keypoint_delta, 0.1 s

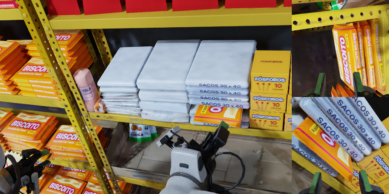R 58 657 631, 46 12 88, 59 -78 -20, 56. L -567 871 828, 50 36 79, -19 93 -30, 42. Camera 1042, -13 62 78, 98 20 0

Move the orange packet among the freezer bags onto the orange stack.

R499505508508499498490496506 L500500500501496501499505499
